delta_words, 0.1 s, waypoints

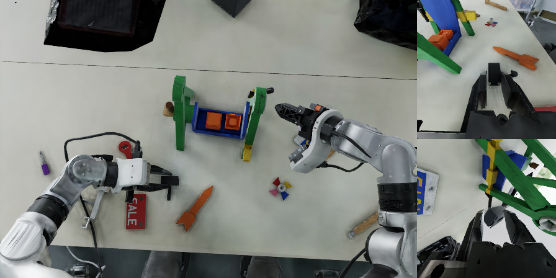R 148 706 229, -53 66 53, -77 -63 2, 33. L -86 807 110, 87 49 -3, -4 1 -100, 20. Camera 834, 0 97 24, 100 0 0

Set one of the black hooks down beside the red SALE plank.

R right 1 tipaway 0 open 1 L left 1 down 5 near 1 tipleft 1 close 20
